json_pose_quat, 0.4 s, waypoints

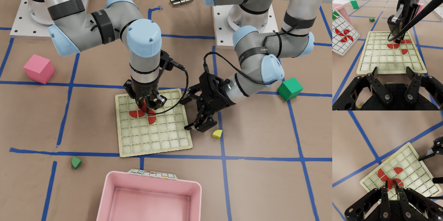R 401 -4 28, 0 0 -100, 48 88 0, 25. L 421 116 10, 9 -70 -71, -99 -14 0, 89. Camera 866 10 817, -50 6 -87, 0 100 7
{"right": {"position": [0.401, -0.004, 0.028], "rotation": [0.000, -0.249, -0.968, -0.002], "gripper": 0.025}, "left": {"position": [0.421, 0.116, 0.010], "rotation": [0.252, 0.698, -0.606, 0.287], "gripper": 0.089}}

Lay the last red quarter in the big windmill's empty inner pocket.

{"right": {"position": [0.382, 0.015, 0.024], "rotation": [0.000, -0.310, -0.951, -0.001], "gripper": 0.000}, "left": {"position": [0.421, 0.117, 0.010], "rotation": [0.251, 0.698, -0.606, 0.286]}}
